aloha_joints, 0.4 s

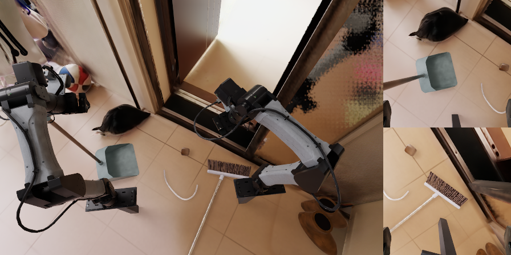R joints 37 73 80 -82 11 14, 206 -197 625, 32 1 -95, 37 -92 11, 98. L joints 14 77 99 -84 7 12, 273 372 705, 48 1 -87, 3 -100 0, 98. Camera -175 -26 1314, 47 -2 -88, -8 -100 -2
[0.242, 1.344, 1.732, -1.467, 0.114, 0.206, 1.00, 0.650, 1.267, 1.396, -1.439, 0.186, 0.247, 1.00]

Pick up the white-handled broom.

[0.242, 1.344, 1.732, -1.467, 0.114, 0.206, 1.00, 1.055, 1.348, 1.079, -1.292, 0.239, 0.296, 1.00]
